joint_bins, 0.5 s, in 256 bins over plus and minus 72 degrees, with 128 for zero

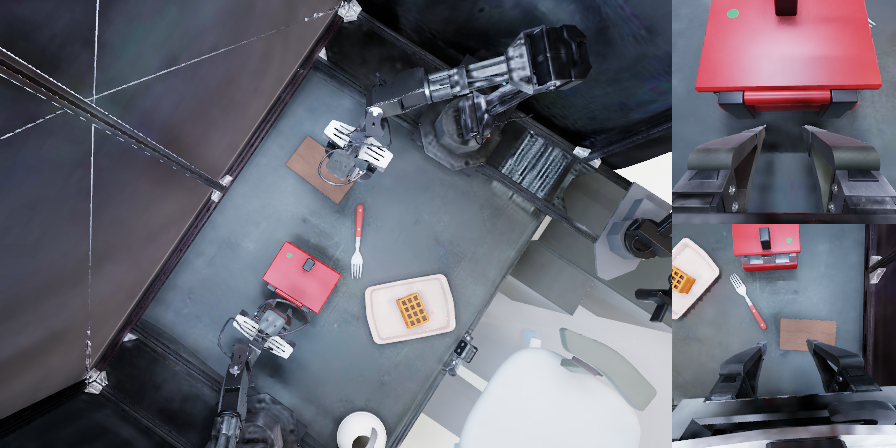R joints -48 -17 37 -151 -54 117, 172 -193 164, -3 49 -87, 100 3 -1, 62. L joints 36 -7 60 -92 19 119, 128 167 51, 5 -66 -75, -100 -3 -3, 34. Camera 81 -21 1182, 4 -6 -100, -83 -55 -1

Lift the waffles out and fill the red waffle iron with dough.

128 128 128 128 128 128 255 126 137 127 106 129 150 136
